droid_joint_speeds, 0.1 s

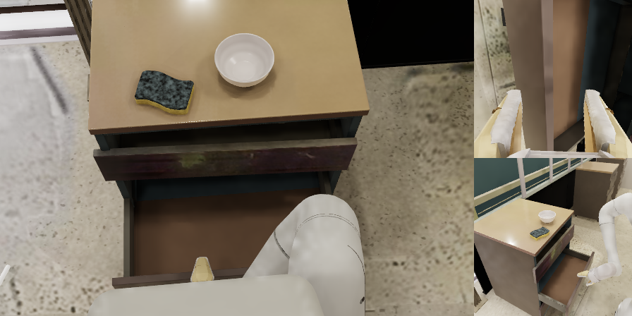R joints 0 40 77 137 -92 76 49, 415 38 -322, 63 -1 -77, 77 -1 63, 84. Camera 58 -15 1055, 44 -4 -90, -8 -100 0

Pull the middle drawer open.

[-0.09, -0.16, 0.06, -0.01, 0.07, -0.05, -0.05, 0.48]
